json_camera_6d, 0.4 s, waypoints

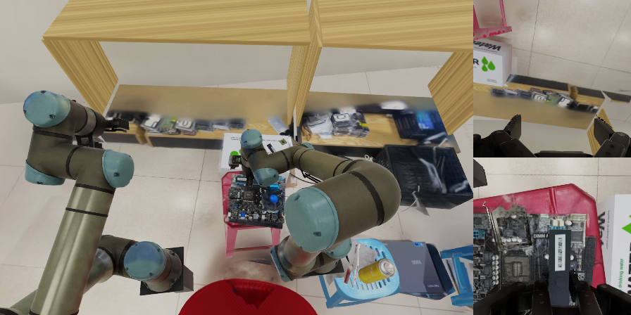R 60 97 1159, 2 52 86, 10 -85 51, 27. L -404 -87 843, -5 4 100, -99 11 -5, 88. Camera 1551, -2 -52 -86
{"right": {"position": [0.060, 0.097, 1.159], "rotation": [-0.995, -0.071, 0.071, 0.097, -0.853, 0.513], "gripper": 0.027}, "left": {"position": [-0.404, -0.087, 0.843], "rotation": [0.111, 0.993, -0.035, -0.993, 0.109, -0.051], "gripper": 0.088}}

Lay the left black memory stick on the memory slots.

{"right": {"position": [0.061, 0.102, 1.165], "rotation": [-0.995, -0.072, 0.072, 0.099, -0.852, 0.513], "gripper": 0.000}, "left": {"position": [-0.404, -0.087, 0.843], "rotation": [0.111, 0.993, -0.035, -0.993, 0.109, -0.051], "gripper": 0.088}}
